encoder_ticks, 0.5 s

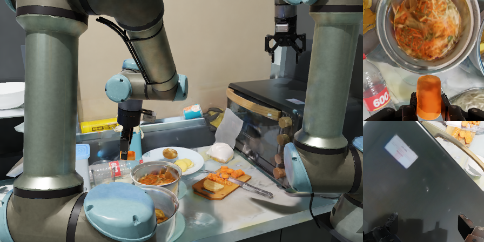R joints 65 -88 91 -102 -98 20, 536 -438 442, 9 -18 -98, 71 70 -6, 82. L joints 60 -73 114 -131 -81 -100, 537 191 164, 8 14 -99, -94 34 -2, 33. Camera -465 371 645, 88 -34 -34, -36 -93 0
2793,1041,3079,889,936,2280,82,2725,1215,3342,557,1131,913,33

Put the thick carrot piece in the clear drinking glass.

2793,1041,3079,889,936,2280,82,2756,1186,3353,606,1247,940,0
